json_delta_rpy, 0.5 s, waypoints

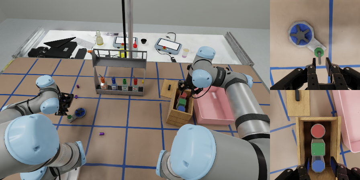R 438 -371 245, 0 0 -100, -27 -96 0, 50. L 355 406 106, 0 1 -100, -100 2 0, 26. Camera -110 -63 949, 63 1 -78, 4 -100 1

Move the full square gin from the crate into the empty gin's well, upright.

{"right": {"position": {"x": -0.5, "y": 0.8, "z": -86.0}, "rotation": {"roll": 0.1, "pitch": 0.5, "yaw": 0.0}, "grip": 0.63}, "left": {"position": {"x": 0.0, "y": 0.1, "z": 0.2}, "rotation": {"roll": 0.0, "pitch": -0.1, "yaw": 0.0}}}
